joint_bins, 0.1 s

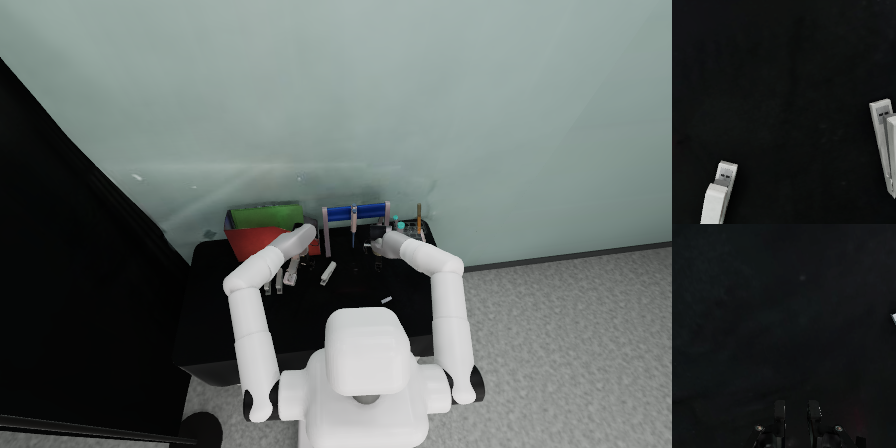R joints 97 12 -133 -51 -128 -38 -57, 536 -161 82, -1 -7 -100, -98 22 -1, 18. L joints -97 17 126 -51 38 -62 -23, 550 160 112, 5 -1 -100, 29 96 0, 44. Camera -119 52 1247, 62 -3 -79, -7 -100 -2

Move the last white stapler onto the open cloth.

128 128 128 128 128 128 128 67 130 124 126 134 139 126 137 162
